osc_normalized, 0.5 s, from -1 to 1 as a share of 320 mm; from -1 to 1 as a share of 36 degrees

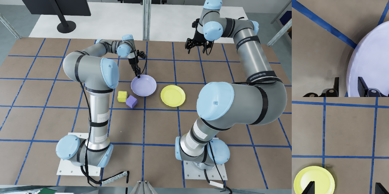R 576 -309 308, -2 -7 -100, 1 -100 7, 88. L 582 63 33, -41 -23 -88, -76 -45 47, 31. Camera -113 1 996, 47 -1 -88, 2 -100 2

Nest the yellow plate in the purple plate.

[0.000, 0.000, 0.000, 0.000, 0.000, 0.000, -1.00, 0.025, 0.013, 0.174, -0.008, 0.010, 0.000, -0.65]
